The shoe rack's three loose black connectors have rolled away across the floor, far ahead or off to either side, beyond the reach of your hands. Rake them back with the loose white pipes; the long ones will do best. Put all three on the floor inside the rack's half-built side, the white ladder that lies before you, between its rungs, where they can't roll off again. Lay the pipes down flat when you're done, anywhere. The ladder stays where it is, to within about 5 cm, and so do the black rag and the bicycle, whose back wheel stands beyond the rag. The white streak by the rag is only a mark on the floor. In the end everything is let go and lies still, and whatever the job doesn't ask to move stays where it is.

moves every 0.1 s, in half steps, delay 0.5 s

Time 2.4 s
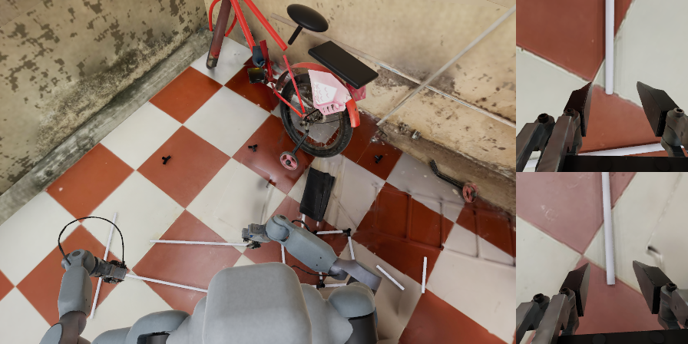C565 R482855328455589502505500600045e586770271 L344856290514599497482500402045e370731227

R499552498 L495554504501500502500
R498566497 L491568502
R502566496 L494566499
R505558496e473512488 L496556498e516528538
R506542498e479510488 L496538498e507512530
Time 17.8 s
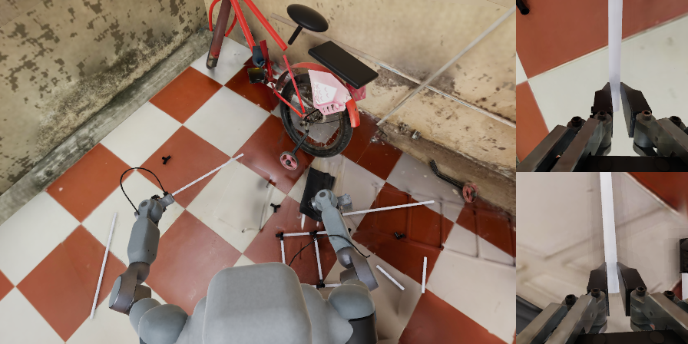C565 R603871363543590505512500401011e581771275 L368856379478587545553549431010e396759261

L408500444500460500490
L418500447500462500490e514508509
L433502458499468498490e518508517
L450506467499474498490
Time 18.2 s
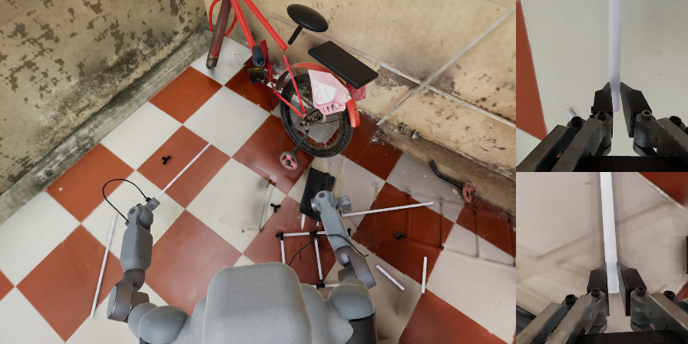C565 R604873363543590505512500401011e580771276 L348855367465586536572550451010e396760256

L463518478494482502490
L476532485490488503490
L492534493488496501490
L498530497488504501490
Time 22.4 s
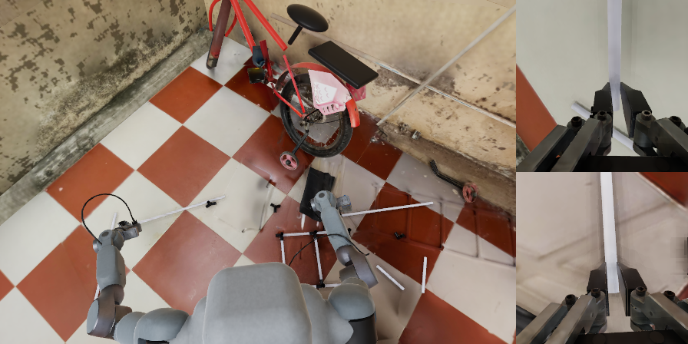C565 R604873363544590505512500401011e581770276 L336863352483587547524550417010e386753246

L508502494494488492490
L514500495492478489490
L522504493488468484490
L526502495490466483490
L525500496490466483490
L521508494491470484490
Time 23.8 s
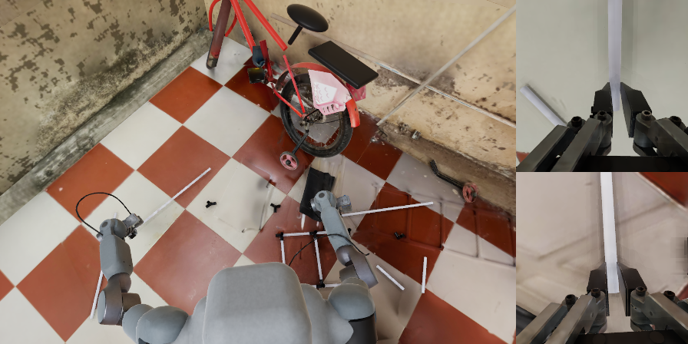C565 R604873363544590505512500401011e581770276 L341869348487596527565529429010e391756256

L504502502
L506504501
L506504501
L506504501
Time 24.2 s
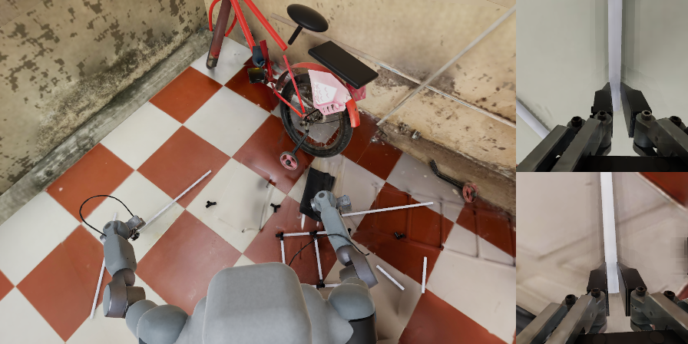C565 R604873363544590505512500401011e581770276 L341873347487596526565528430010e393757260

L506504501
L506504501
L503502500
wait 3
R500498500500500500534 L500500500500500500534
R500498500500500500534 L500498500500500500534
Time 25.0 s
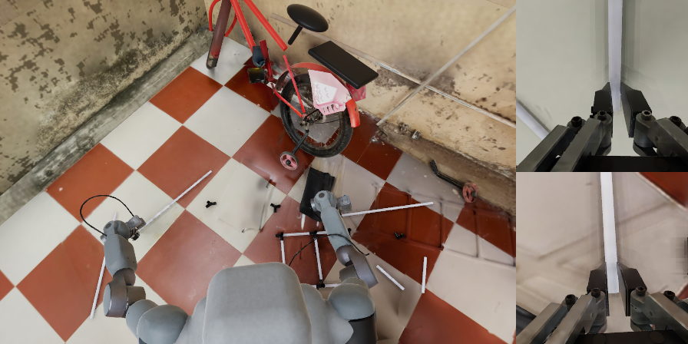C565 R604873363544590505512500401011e581770276 L342873347487596526565528429010e393757260

R503484498500500500527 L503484500500500500528
R505472496500500500509 L507470502500500500510
R510444497 L512440506
R514424495 L519420508502500499500
R533432488503490498500 L541428522505500494500
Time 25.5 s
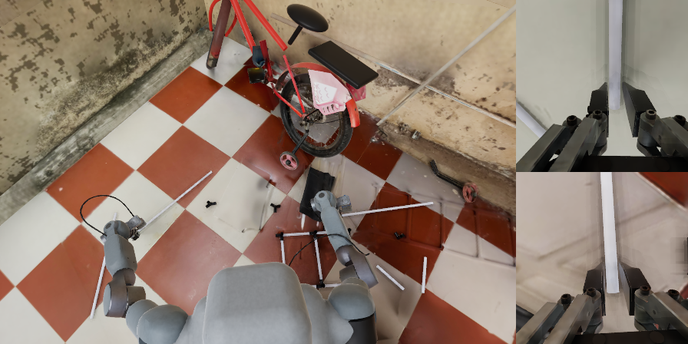C565 R604873364544590505512500401035e582770276 L342873347487596526565528429034e393757259

R547448480505484496500 L563448528509498488500
R570476457504476495500 L593476530510496483500
R587492452505470494500 L608494531510494480500
R603504438503466490500 L628502537512492476500
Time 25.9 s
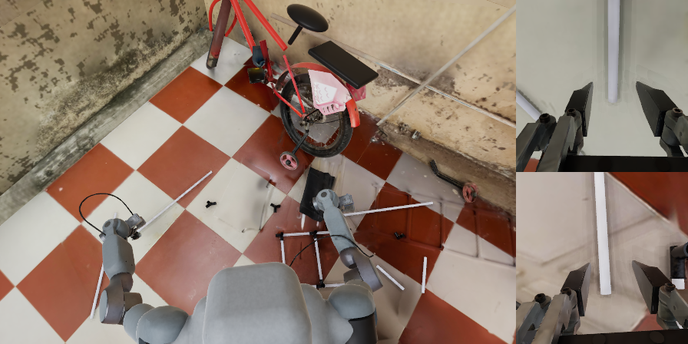C565 R607863361544590504512499401043e588769271 L344864347488596525566526429043e391757254

R608504434504464489500 L630502537514492475500
R613504430504462489500 L632500539514492475500
R614506429503462490500e564430412 L632500539512490473500
R608506431503466490500e552432426 L632500539512490473500
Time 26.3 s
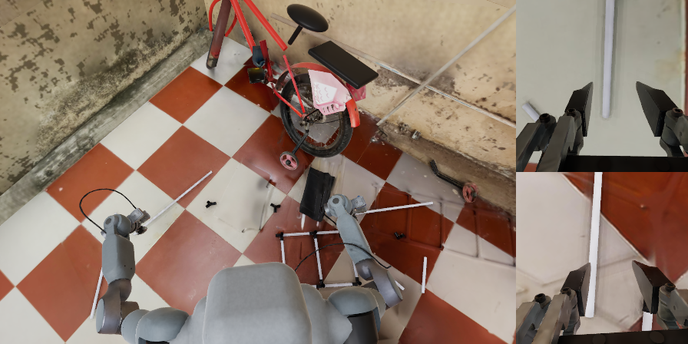C565 R621857355546588515528502404043e601764258 L361857353497595530571523433043e392759248

R607506432502468489500 L629500538514492475500
R592506443502472489500 L624502535512492476500
R580506450501480492500 L618502534512492476500
R552504463501486494500 L596500528510492480500
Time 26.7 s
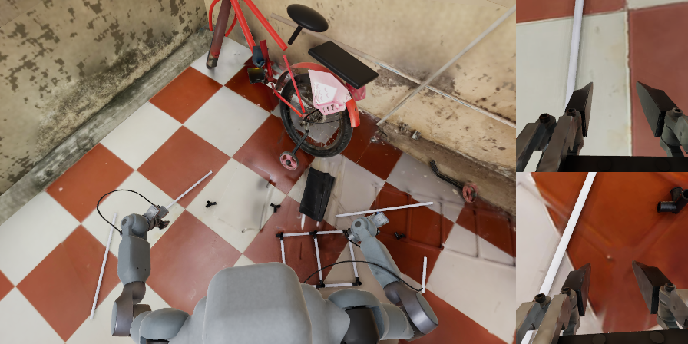C565 R644857344545583532554503416043e617752241 L389858361513591539579515440043e401766246

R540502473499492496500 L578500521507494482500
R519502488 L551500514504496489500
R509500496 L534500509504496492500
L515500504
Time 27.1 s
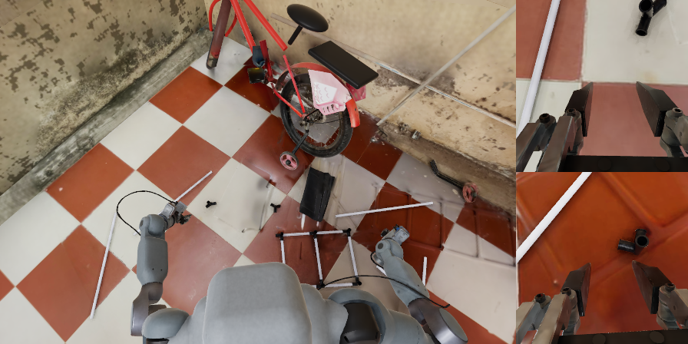C565 R661858334542580543570501429043e625740232 L415859369526584548584506446043e412772246

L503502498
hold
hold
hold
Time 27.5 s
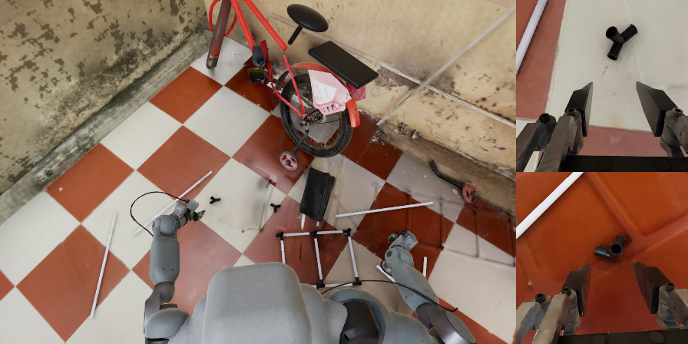C565 R666859330542579545573500431043e627737230 L427858373531579553586500448043e419775247

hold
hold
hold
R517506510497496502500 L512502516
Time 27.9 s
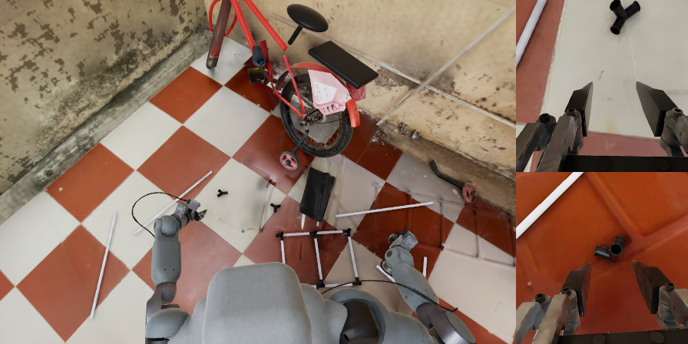C565 R666859330542579545573500431043e627737230 L428859373532579553586500449043e420775246

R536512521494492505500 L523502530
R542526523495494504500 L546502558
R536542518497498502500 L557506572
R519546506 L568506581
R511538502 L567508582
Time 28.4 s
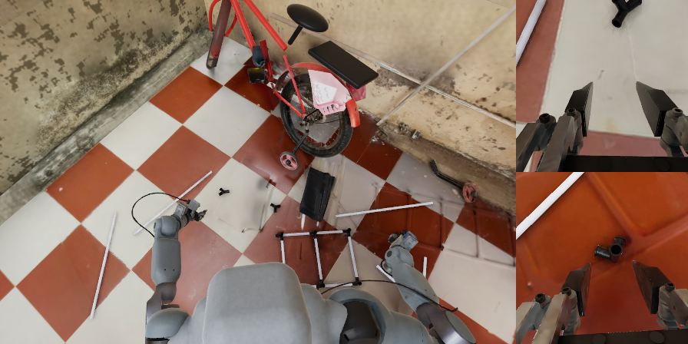C565 R666859331540580545574500433043e626738232 L427859373531579553586500449043e421775249

R506520501 L558510571e518474584
R499510498 L548510561498502501500e511472574
R500502500 L528532537
L522542523
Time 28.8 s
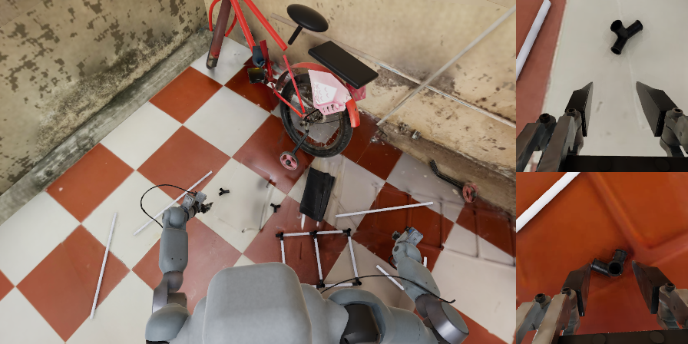C565 R673866335537582544576500435043e625741238 L438860387531578554586500449043e426774260

L509546506
L503538500
L503518500
L504506499
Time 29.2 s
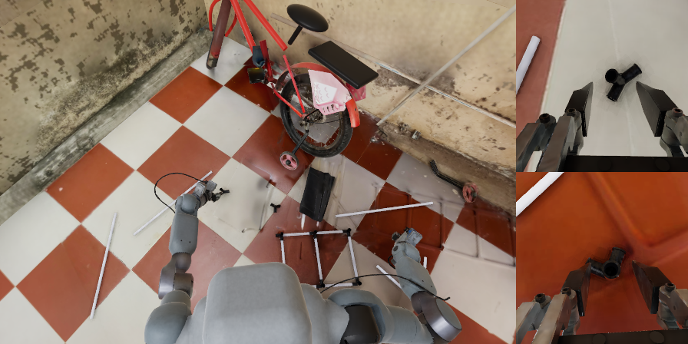C565 R673868335538582543576500435043e624744239 L447861399532578554586500449043e430771273

Le492496506
Le491496504
L494502499
L494502499
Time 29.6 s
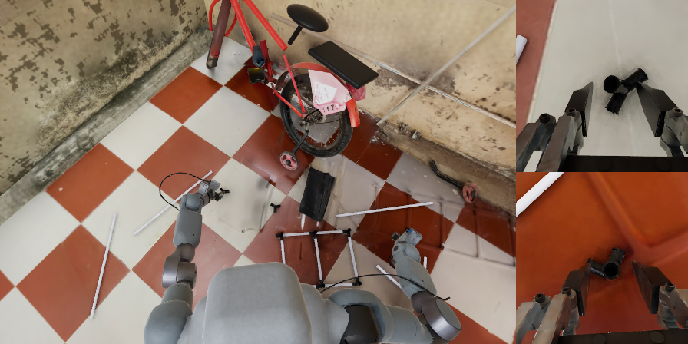C565 R673868335538582543576500435043e624744239 L448868401532579553586500449043e432767280

hold
hold
hold
hold
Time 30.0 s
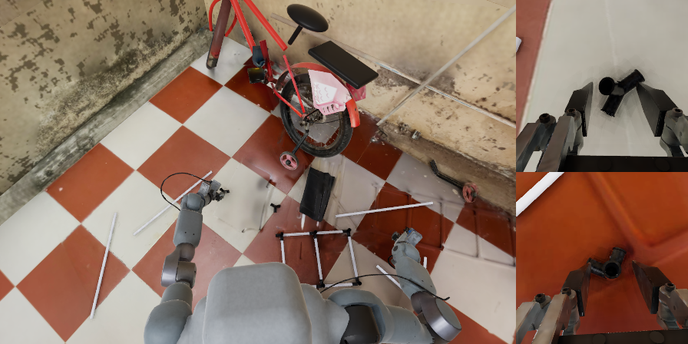C565 R673868335538582543576500435043e624744240 L450869401532579553586500449044e432767281

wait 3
R500500500500500500460 L498500504500502500460
R500500500500500500460 L498500507500502500460
R500500500500500500468 L498498504500500500468
R500500500500500500483 L502500499500500500479
R500500500500500500483 L503502498500500500479
R500500500500500500483 L502500499500500500479
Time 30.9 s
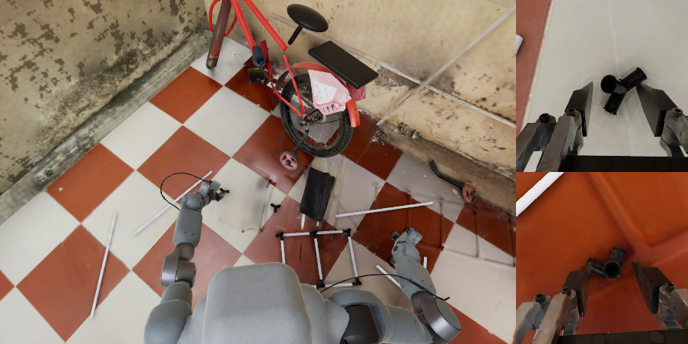C565 R673868335538582543576500435032e624744240 L449869401532579553586500448032e431766281

hold
R490480497 L510480493
R482460496 L515460486
R464434495500496500490 L530432480
R445420494 L540412473503504498490
R420438487501488502490 L559424458503512498490e471520434
R402460486501482502490 L566444448504518499490e470514443
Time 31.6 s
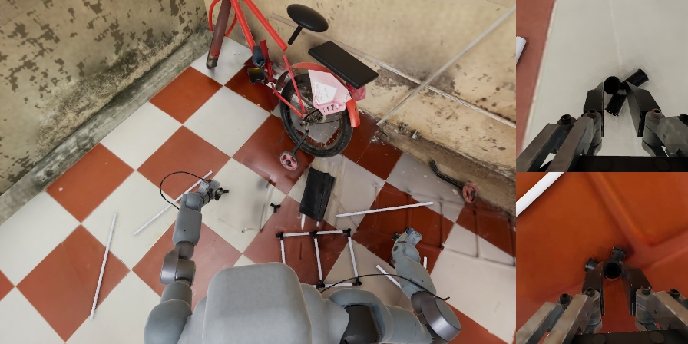C565 R673867334538582543575500434017e625741238 L448868401531579552586500449022e431767279

R384486472498480501490e504474462 L584474425503526500490
R374494472500478500490e497486462 L595490414502530499490
R362498466500476503490 L602496406500532500490
R357500462500474503490 L605496404500534500490
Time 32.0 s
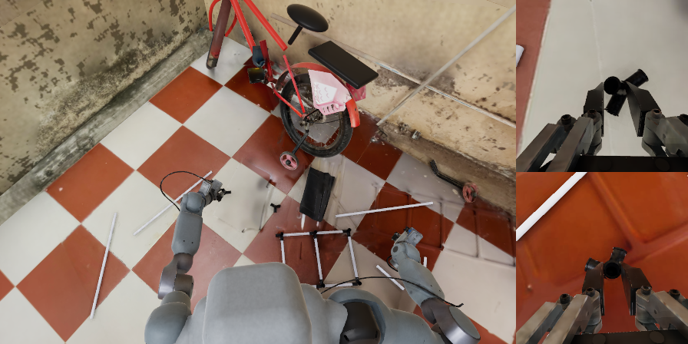C565 R664854333537581545577500437017e629733232 L455854395534579551584499446021e428772268

R355500464500472503490 L607496402502534499490
R354502462500474503490 L603496400502534499490
R365500464500476503490e485514474 L604498399500534500490e487500472
R370500463500478503490e482518473 L606496401500534500490
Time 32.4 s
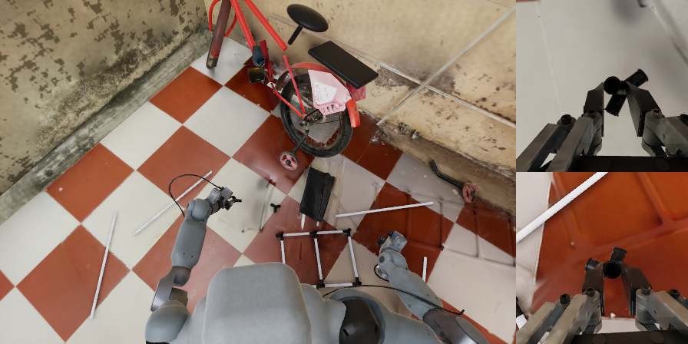C565 R644852328532581549585499447017e630728226 L470852381541579545574500433021e424774259

R394504469498482501490 L607496400500534500490
R409508476500484503490 L606496398500534497490
R432522486500488503490 L606496398500534497490
R445540486498492501490 L608496397500534500490
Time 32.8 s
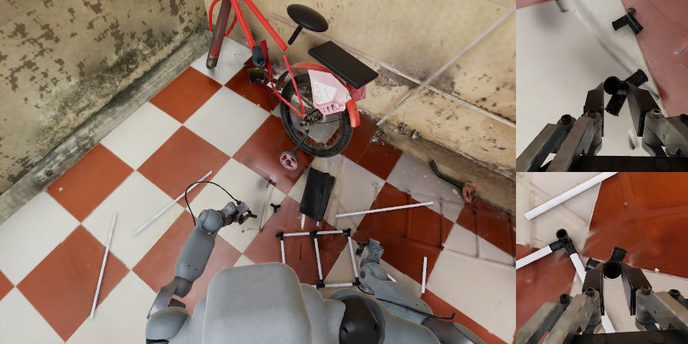C565 R614852320520581554594499466017e629727222 L493852358552579533554500416021e422776250

R471556492 L612492399500534497490
R488566494 L612492399500534497490
R500554497e470542493 L601496404499532498490
R503540498e477530492 L598494407499530498490
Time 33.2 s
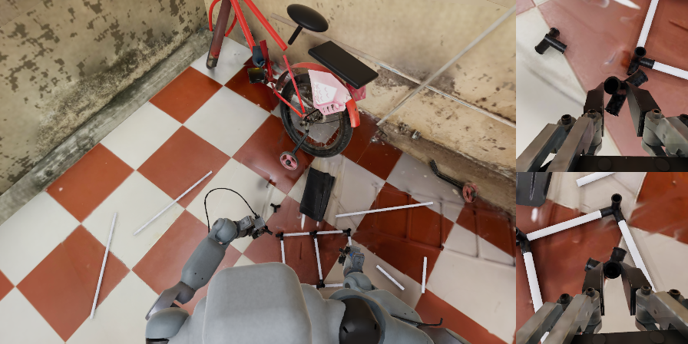C565 R595854315513582556597500477017e626732219 L512852338557579520533500406021e422776248

R506520498 L579500428502524499490
R506506501 L568506437500522500490
L548530454500516500490
L541546464499510498490
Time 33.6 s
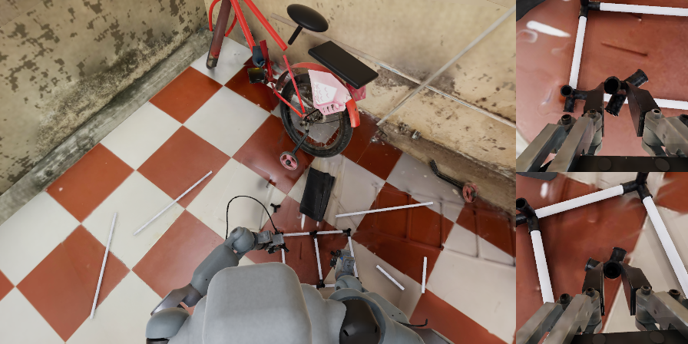C565 R590864314512582556598500479017e621739218 L531852321560579508513500401021e425777248

L519566476
L511570484e515500514
L501556492e505498516
L498538497
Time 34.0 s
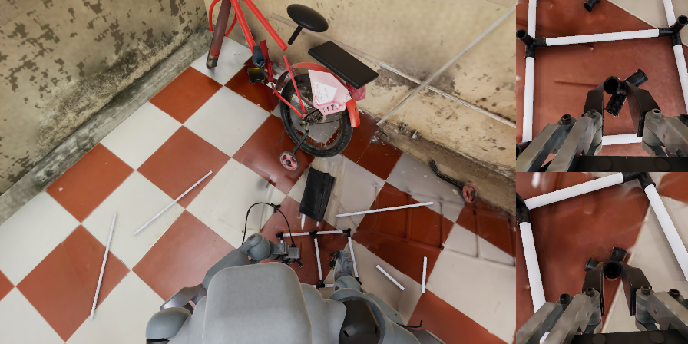C565 R591868313512582556598500479017e618743217 L546853306561579498496500400021e431778250

L504514499
L506502498
L504498499
L504498499
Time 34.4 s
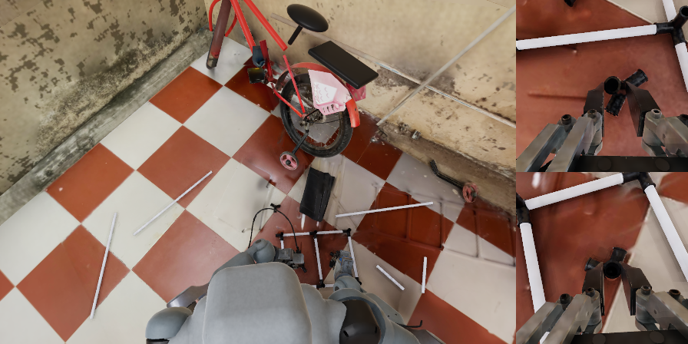C565 R591868314512582556598500479017e618743217 L549866302561579495493499400021e436779252

hold
hold
hold
hold
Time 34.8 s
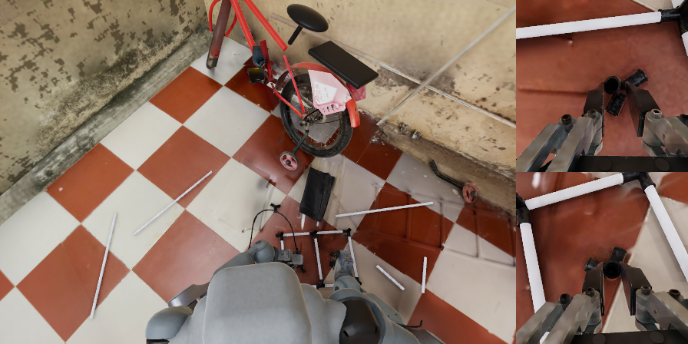C565 R591868314512582556598500479017e618743217 L550868302561579495493499400021e436778253

R500498500500500500528 L500500500500500500528
R500498500500500500528 L500500500500500500528
R497484502500500500523 L497484500500500500523
R494470505500500500507 L494470499500500500507
R484448512 L486440501e456490508
R474434519 L476422501e444488505
R454448535504494502500 L455424504505498496500
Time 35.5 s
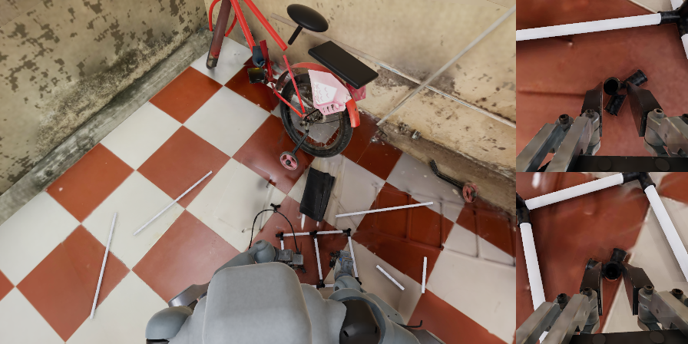C565 R591868314512582556598500479038e619742217 L550868302561579495493499400041e436778253

R440468543504492502500 L440434500504492492500
R422488553501490502500 L405456496501488492500
R406496568503488500500 L390462497502486489500
R397498580504486502500 L376464498502484489500
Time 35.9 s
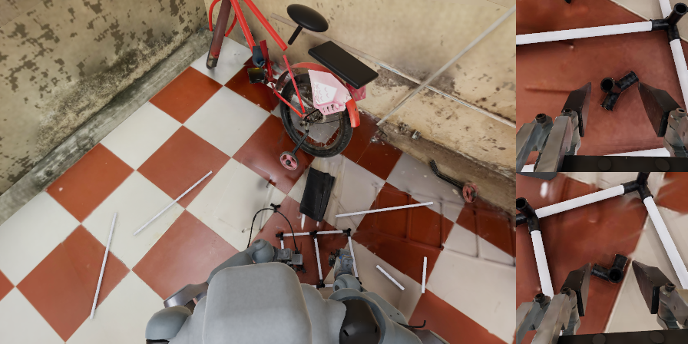C565 R589861315513582555598499478044e620741217 L547861302561579495493498400047e431777252

R394504579503486500500 L372464496502482489500
R395504584503486500500e436574548 L370462497503482490500
R391504582503484500500e432568553 L369464496503482490500
R396504581503484500500 L369464498502482489500
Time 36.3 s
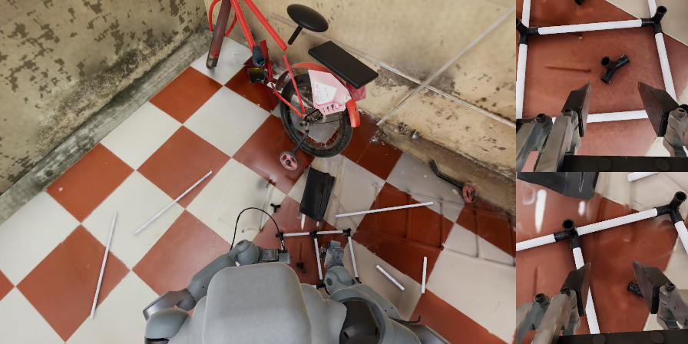C565 R574856326509581558599499486044e616747222 L529849302565576500500500400047e413772243

R393504580503486500500 L366468498503484490500
R399504578503486500500 L370470497504484492500
R404506572503486500500 L376470495501484492500e450422450
R426506561502490499500 L398476494500488493500e464436462
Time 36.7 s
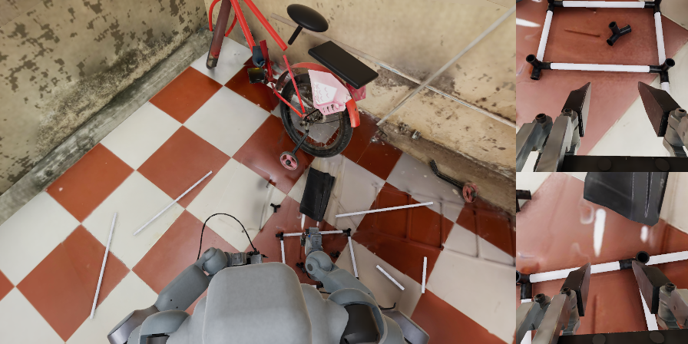C565 R552857342502580560600500497044e605762233 L503842301571570510513501401047e394760229

R436506548502492499500 L413484498499490496500
R458504534502494499500e483504550 L438490497500492497500
R474504522500496500500e496498541 L456494498
R491502512 L479498498
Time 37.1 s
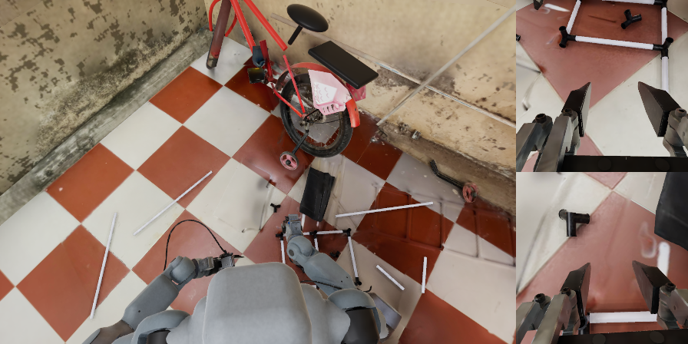C565 R530857358495579561600500508044e593771246 L478835300575564519525500403047e380745218

R501502504 L491500502
hold
hold
hold
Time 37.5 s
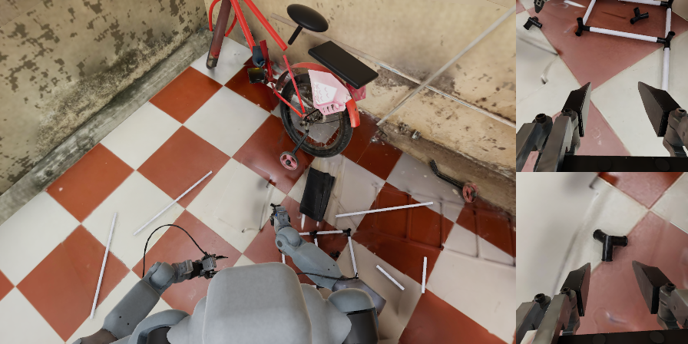C565 R520858365492579561599500513044e587773255 L465832300575562523530500405047e375736214

hold
R498512511497504500500
R496522525494506499500
R496536535492508499500
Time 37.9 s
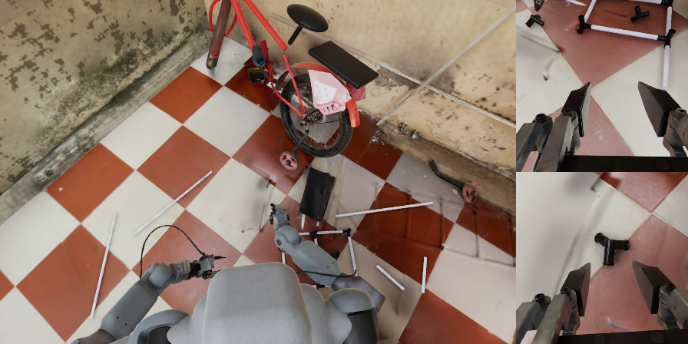C565 R520858366492579561599500513044e585773258 L464832300575562523530500405047e375735214

R500548537492510499500
R502552523496508498500e474500542
R506552511e490496533
R507544502
R506532501
R500514500
